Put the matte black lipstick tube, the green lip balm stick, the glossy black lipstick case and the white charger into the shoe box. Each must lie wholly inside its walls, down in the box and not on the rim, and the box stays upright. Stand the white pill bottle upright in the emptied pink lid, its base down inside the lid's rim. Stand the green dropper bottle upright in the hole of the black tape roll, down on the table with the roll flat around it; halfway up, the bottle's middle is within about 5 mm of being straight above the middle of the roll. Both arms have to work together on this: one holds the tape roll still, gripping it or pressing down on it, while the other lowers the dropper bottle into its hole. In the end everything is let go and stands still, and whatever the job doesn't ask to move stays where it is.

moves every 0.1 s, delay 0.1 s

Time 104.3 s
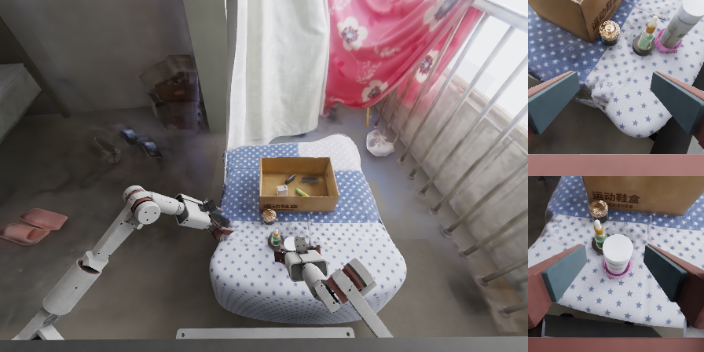C548 R521673333494575566600500510064e588652232 L469675354552581527546499411077e383644265 E500548

R499496500
hold
hold
hold
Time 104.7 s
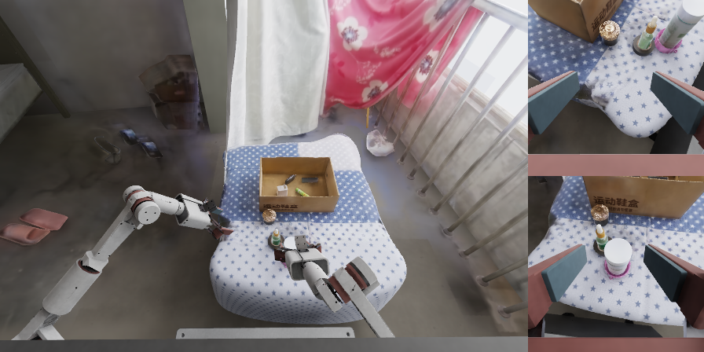C548 R520670333493575566600500510064e586652233 L469675354552581527546499411077e383644265 E500548

hold
hold
hold
hold
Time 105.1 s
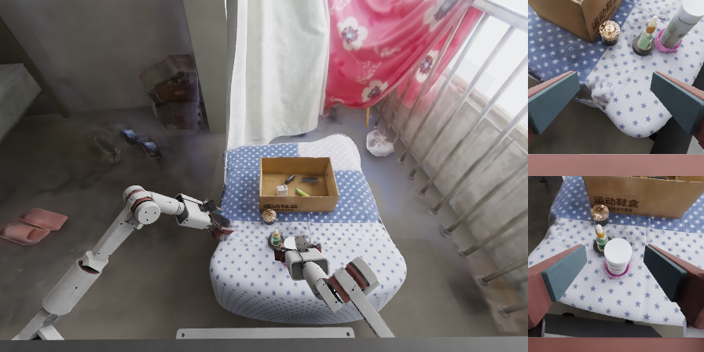C548 R520670333493575566600500510064e586652233 L469675354552581527546499411077e383644265 E500548

hold
hold
hold
hold
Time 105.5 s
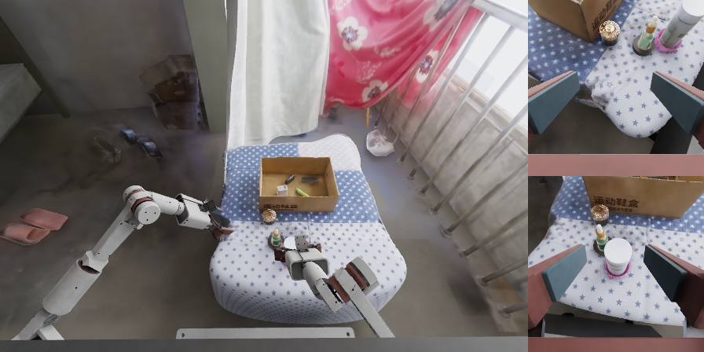C548 R520670333493575566600500510064e586652233 L469675354552581527546499411077e383644265 E500548

hold
hold
hold
hold
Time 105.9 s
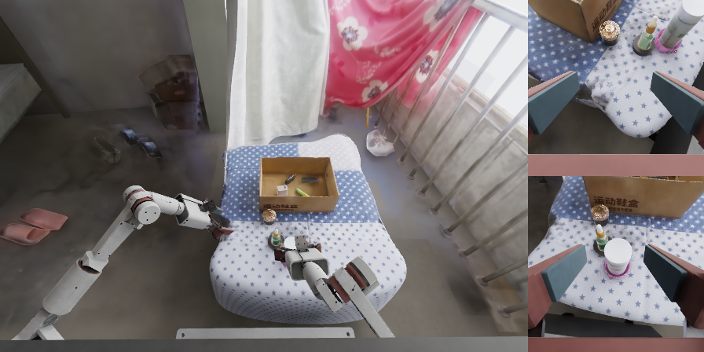C548 R520670333493575566600500510064e586652233 L469675354552581527546499411077e383644265 E500548

done
